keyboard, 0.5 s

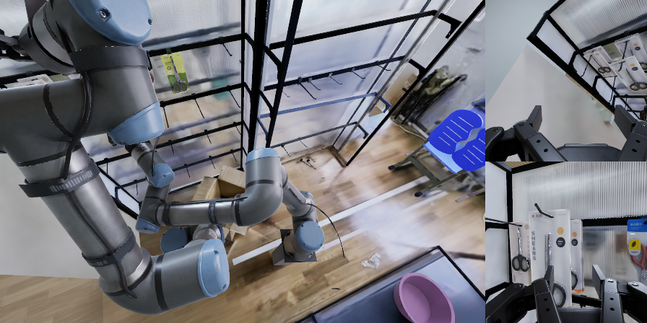R -459 524 525, -66 -15 74, 74 -1 67, 49. L -404 216 360, -86 41 31, 51 65 57, 87. Camera 1709, 1 84 54, 100 -1 0

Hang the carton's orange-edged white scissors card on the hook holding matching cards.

esc
